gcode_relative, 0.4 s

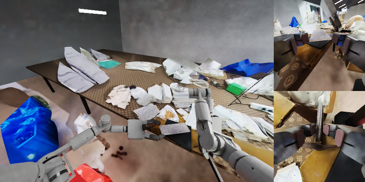R 319 -510 22, -55 -3 -83, -6 100 1, 31. L 502 -210 65, 7 -99 -13, -99 -6 -13, 77. Base. Camera 57 1 771, 82 -1 -58, -1 -100 0

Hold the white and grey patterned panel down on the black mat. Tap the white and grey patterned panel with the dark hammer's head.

T1 G91 G1 X-0.1 Y0.8 Z0.4 A0.1 B0.0 C0.0 S22.3
T2 G91 G1 X0.0 Y0.0 Z0.0 A0.0 B0.0 C0.0 S73.1
